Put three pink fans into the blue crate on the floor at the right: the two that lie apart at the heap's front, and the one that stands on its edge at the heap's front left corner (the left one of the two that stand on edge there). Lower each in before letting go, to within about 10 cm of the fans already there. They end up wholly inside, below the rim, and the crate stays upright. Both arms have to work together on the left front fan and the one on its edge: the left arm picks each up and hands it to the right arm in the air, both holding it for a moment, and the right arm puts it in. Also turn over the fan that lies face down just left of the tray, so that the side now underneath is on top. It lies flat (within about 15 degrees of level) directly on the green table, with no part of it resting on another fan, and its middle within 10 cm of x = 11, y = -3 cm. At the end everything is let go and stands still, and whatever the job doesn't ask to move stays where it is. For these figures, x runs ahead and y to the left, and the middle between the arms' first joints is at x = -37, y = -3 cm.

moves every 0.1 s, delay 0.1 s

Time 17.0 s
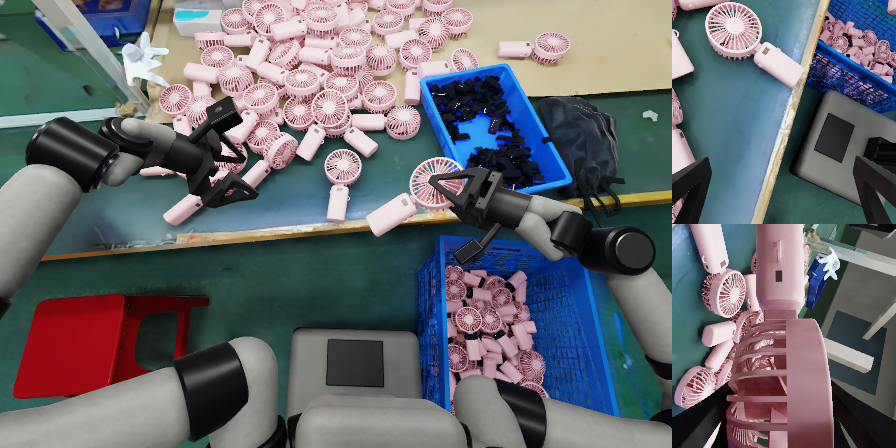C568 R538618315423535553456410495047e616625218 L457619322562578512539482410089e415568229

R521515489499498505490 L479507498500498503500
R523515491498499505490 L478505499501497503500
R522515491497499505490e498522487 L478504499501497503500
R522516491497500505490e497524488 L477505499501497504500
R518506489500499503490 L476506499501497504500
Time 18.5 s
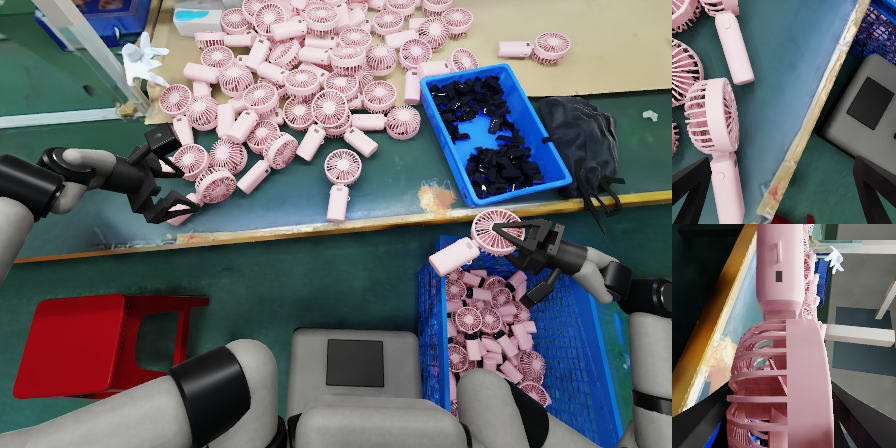C568 R571641302415526546477404514047e611644202 L424630321547585521552492415089e417566225

R521514495494501505490 L474509499500496504500
R521510496494501505490 L474509499500496504500
R519517495492501504490 L475509498500496504500
R517520495491501504490e499504500 L476508499501496504500
R510513496494500503490e497507500 L483505499500497503500
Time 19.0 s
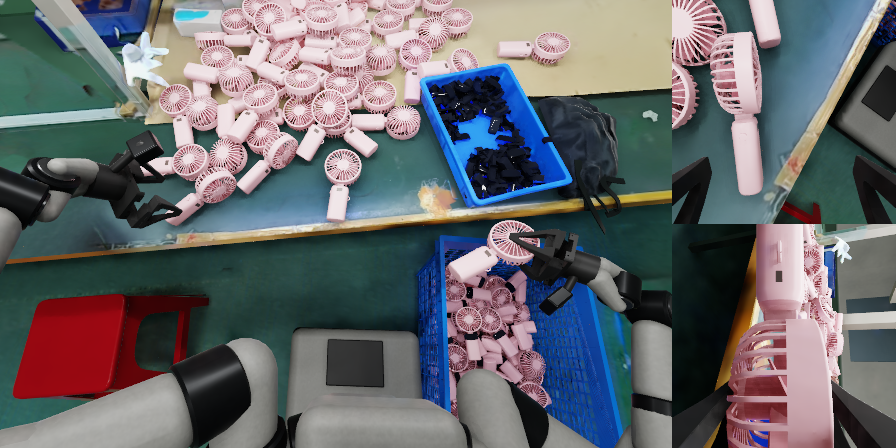C568 R582650300415526545485405527047e611646202 L413635321541588524557496418089e417566225

R510506497497500502490 L486504499500498503500
R510501498498500503490 L486504499500498503500
R509507498496500502490 L486504499500498502500
R506508498496500502490e498505501 L488504499
R504507498e496509500 L491503499500499502500
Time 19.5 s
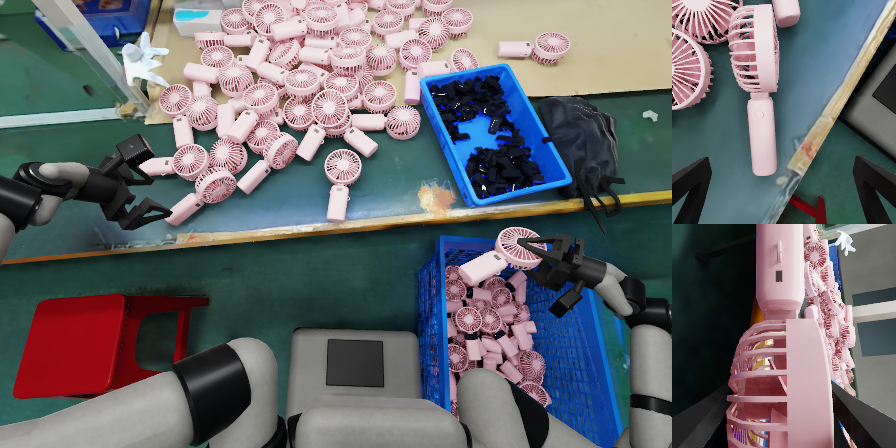C568 R587654298414525544490406534047e610646202 L407636321538589526559498419089e417567226

R504502499 L493503499
R504497500500501501490 L494503499
R503500499 L493503499500498501500
R503502499498500501490 L493503499
R504503499 L493503499
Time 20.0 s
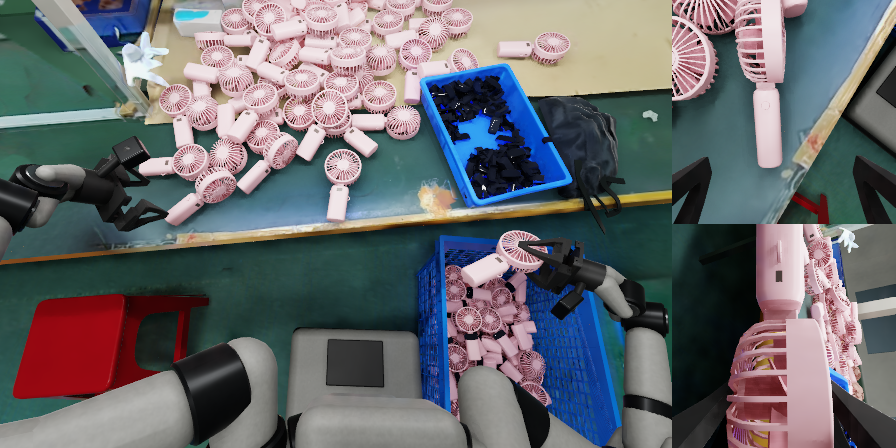C568 R589656298414525544492407536047e609649202 L405637321537589526559499420089e416567226

R503504498498499501490e496508502 L492502499500498502500
R502503498e495510501 L494502499
L496502500
R500495502 L497501499
R499497501 L497501499
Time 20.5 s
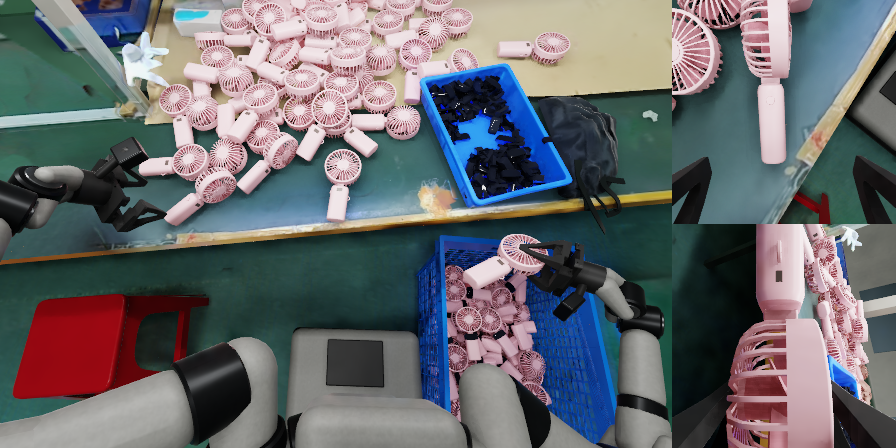C568 R590658297414526543492408539047e609651203 L403638321536589527560500420089e416567227

L497500499
L497500500
L497500500
L498501499
hold
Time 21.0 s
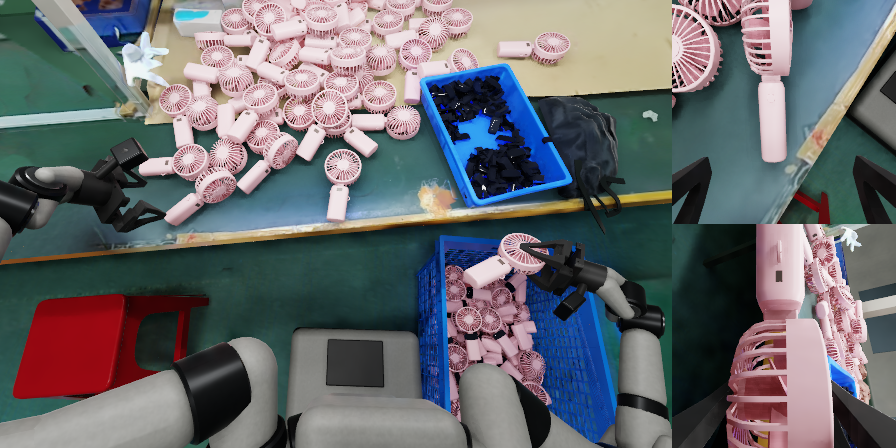C568 R590658297414526543492408538047e609651203 L403638321535590527561500421089e416567227

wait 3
R503504502498502500490e500501500
R512517506494505499490e499502501
R525535509489510498490e499504502
R538555510484515497490e498506504
R546571507479518497490e497507505
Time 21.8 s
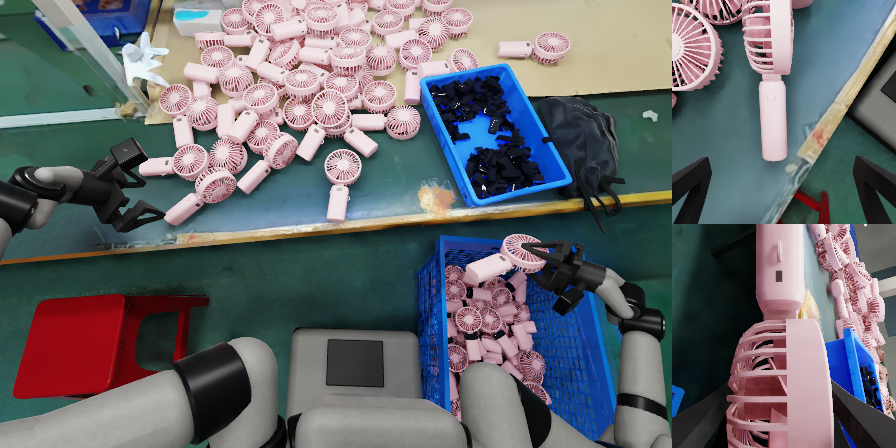C568 R597667300418532548494413549047e608651204 L403638321535590527561500421089e416567227

R551584500475520497490e497508507
R553595489471521495490e496509508
R552604474468522494490e495509509
R547608457466521494490e495509510
R541607439465519493490e495509511
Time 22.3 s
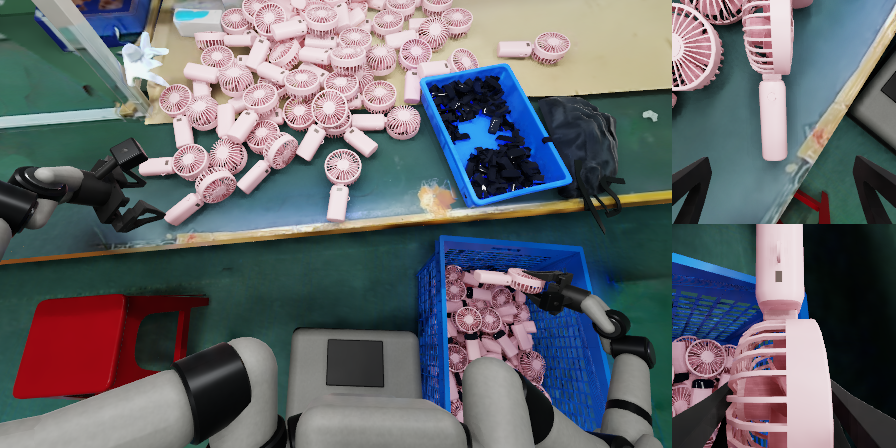C568 R623716292441565548514450585047e607655207 L403638321535590527561500421089e416567227

R534599425464516492490e494509512
R527586416464513492490e494508513
R521571411466510492490e495507514
R515554413469507492490e495506512
R511538421473504492490e496504509
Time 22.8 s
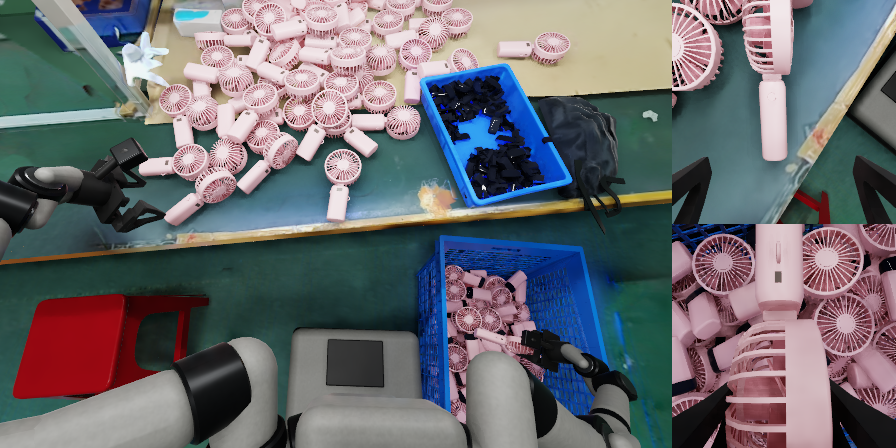C568 R636763248458591507534509594047e604659213 L403638321535590527561500421089e416567227

R509525432478502493490e497503507
R508514449484501494490e497503506
R505507470490500496490e498503504
R504501490496499498490e498503502
R506499499
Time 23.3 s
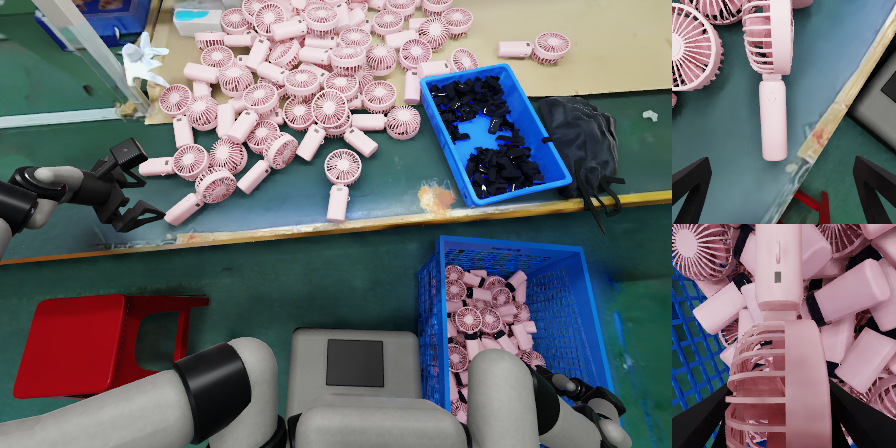C568 R637774221465591479538534586047e603660216 L403638321535590527561500421089e416567227

R505499499e498503500
R501500496
R497501493
R498500495
R500500496
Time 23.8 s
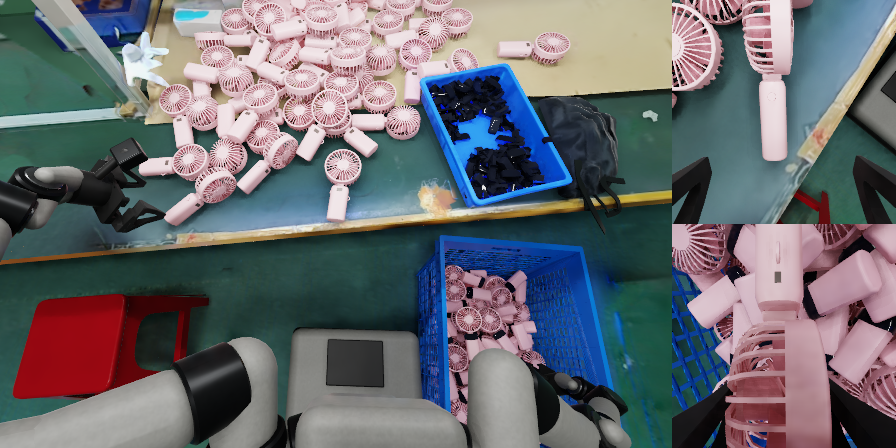C568 R638773222466592479539534586047e603661216 L403638321535590527561500421089e416567227

R503499500
R502499500
R498500498
R498501497
R503500503
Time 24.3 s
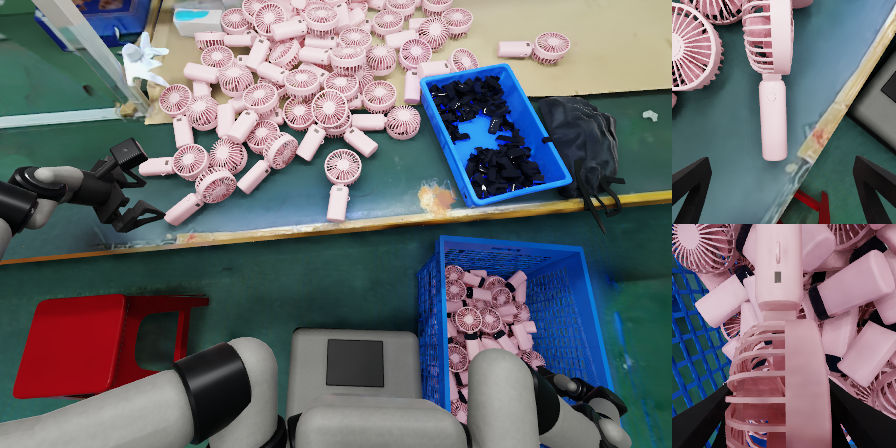C568 R638773220465591478538535586047e603661216 L403638321535590527561500421089e416567227

R502499503
R497501498
R498501499
hold
hold
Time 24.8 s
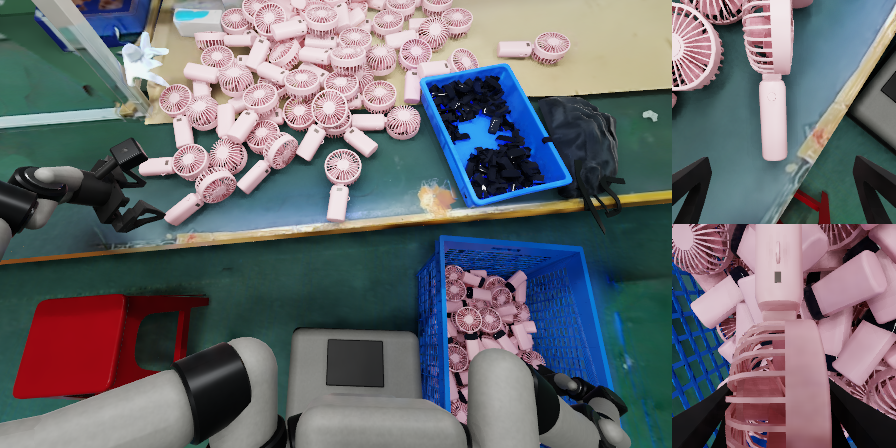C568 R638773221466592479539534586047e603661216 L403638321535590527561500421089e416567227

hold
R501500500500500500531
R500500500500500500531
R498500499500500501527
R497501498500500501508
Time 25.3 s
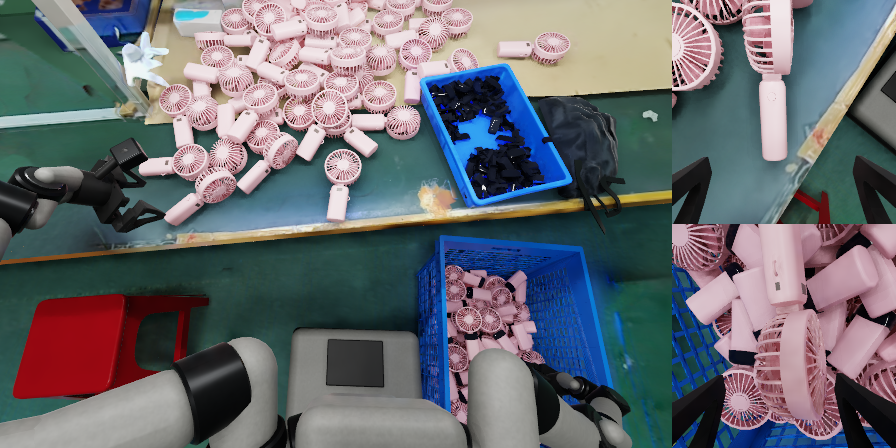C568 R640773222467592479539533586073e603661216 L403638321535590527561500421089e416567227

hold
hold
hold
R498494505500499501513
R502486501500500500513
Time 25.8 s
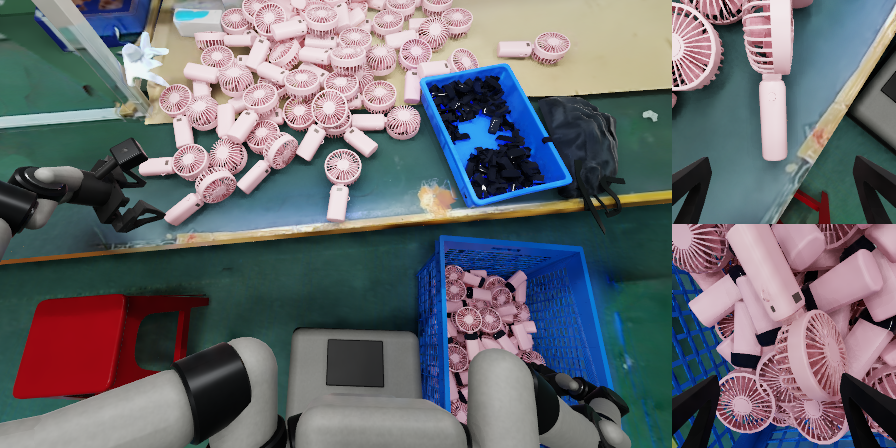C568 R638773221465591478538535586080e604659217 L403638321535590527561500421089e416567227

R514472505501501497507
R523455514502499495500
R519461517503499495500e516455517
R511457521505499497500e514449512
R495453521505494499500
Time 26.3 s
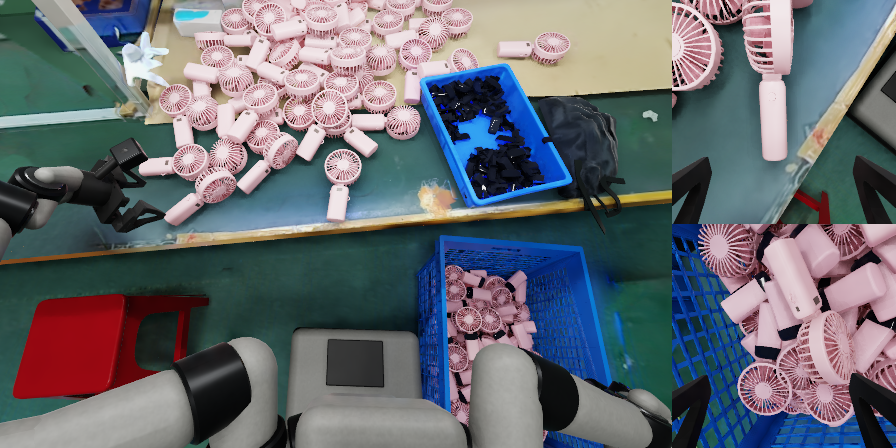C568 R637760221464591478536536586088e611640223 L403638321535590527561500421089e416567227

R487447523506489499500
R481452533509487499500
R474458532509485500500
R468462530508484501500
R466464530508484502500
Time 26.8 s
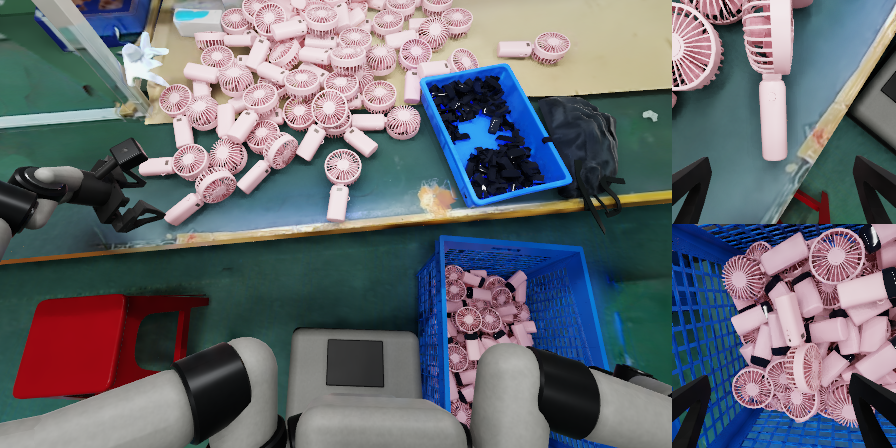C568 R624738232466592479516528595088e615612224 L403638321535590527561500421089e416567227

R468464531508484501500
R469464530508484501500
R466464530507483502500
R467465528506483502500
R466465528505483502500
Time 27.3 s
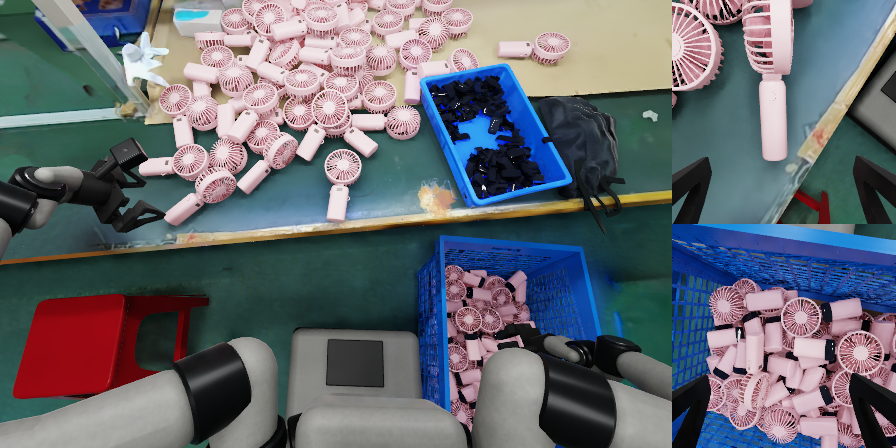C568 R604721247467592480485515598088e613596221 L403638321535590527561500421089e416567227

R467465529505483502500
R466465531505483503500
R466464534506482503500
R465465532506482503500
R463466532505482504500
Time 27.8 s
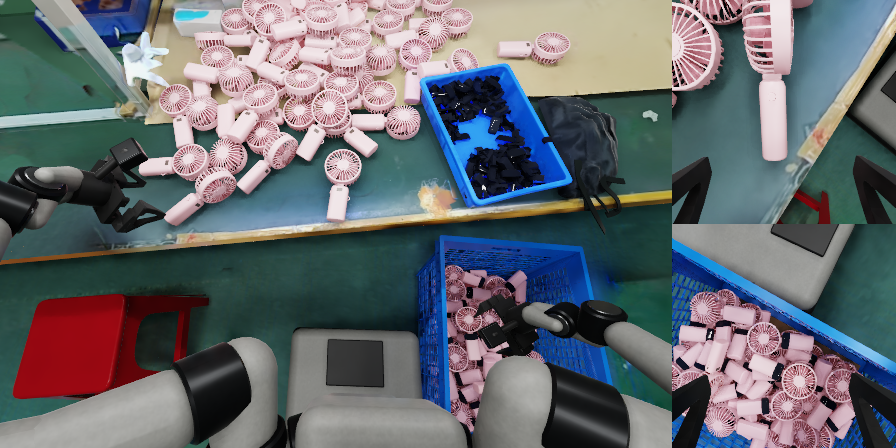C568 R586704261468592477455507589088e611590219 L403638321535590527561500421089e416567227

R462466533504482504500
R461465534505482505500
R460465533505481505500
R461466532504481505500
R460465532504481505500
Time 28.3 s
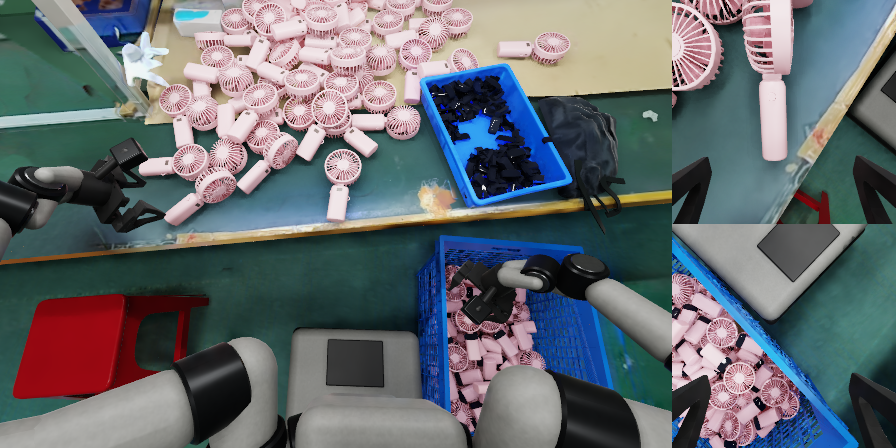C568 R569687277471592473428498570088e612593224 L403638321535590527561500421089e416567227

R461466533504481505500
R462466534503482504500
R462467534503482504500
R467471528503484505500
R473476523503488504500
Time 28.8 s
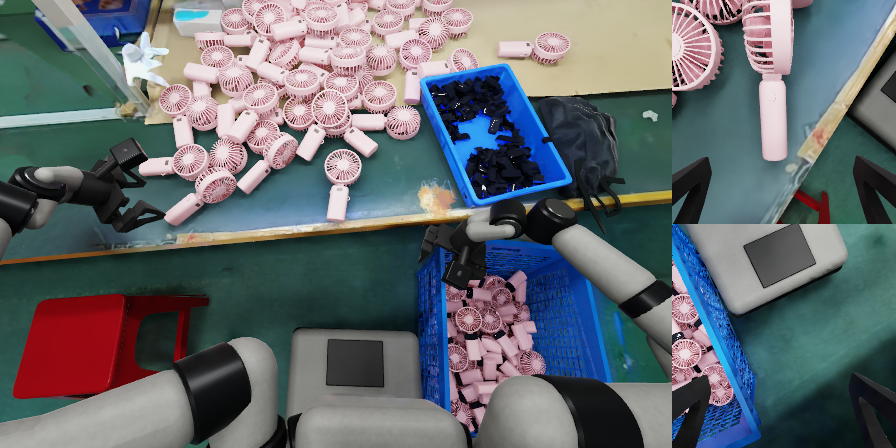C568 R551671293473591468410488542088e612603238 L403638321535590527561500421089e416567227

R486487513502494502500
R494494506
R501498502
R502499502
R501499501
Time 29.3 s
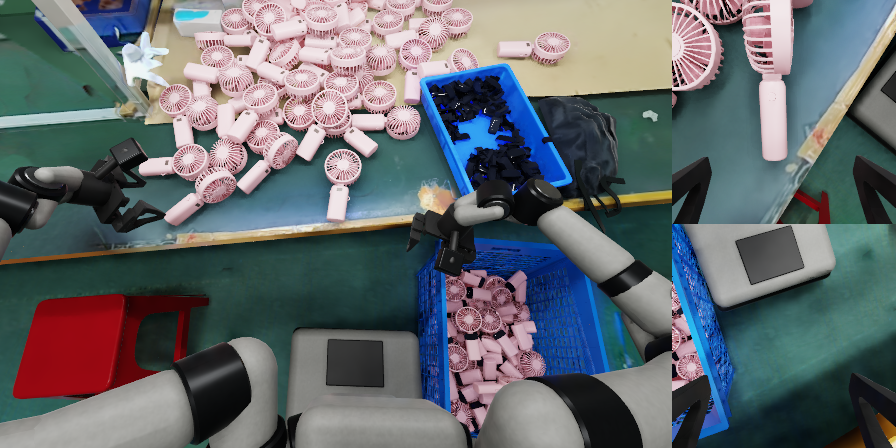C568 R545666298473591468407485534088e609606245 L403638321535590527561500421089e416567227

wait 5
R498499502e499500502
R494497508e496500507
R487494516501499502500e491500515
R479492522502498503500e485499522
R472488527503497504500e480497527
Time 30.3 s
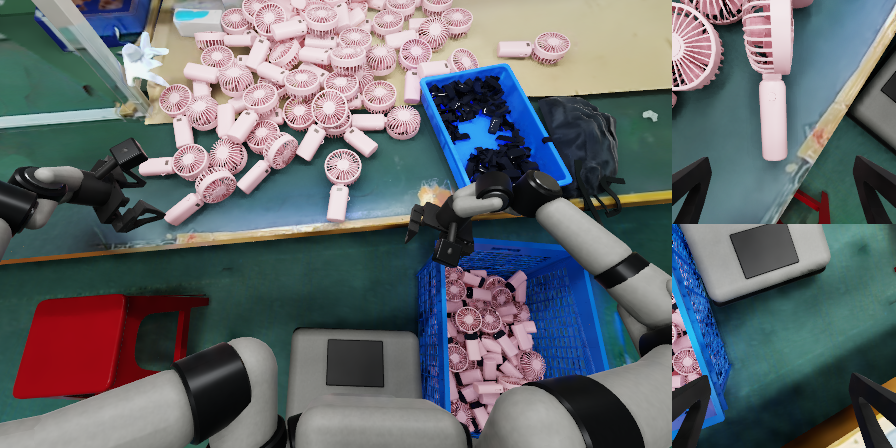C568 R544664303473591469408484534088e607605249 L403638321535590527561500421089e416567227

R464485530503496504500e473493531
R458483531504495502500e466488534
R454481530505494500500e460483534
R451478528506493498500e454477532
R450478526506493496500e448473528
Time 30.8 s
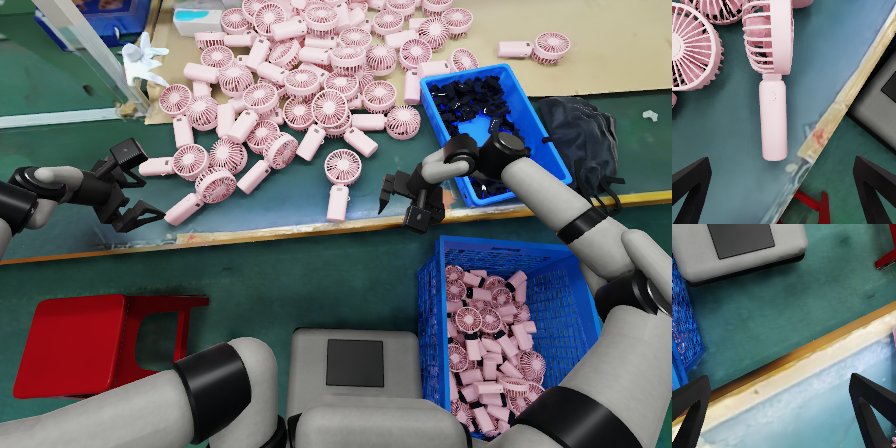C568 R528658319473592473406481528088e592600263 L403638321535590527561500421089e416567227

R451477523507493494500e444471522
R453477520508493492500e443470516
R457478517509494491500e444471509
R461479514510495491500e447473503
R467480511509495492500e453477498
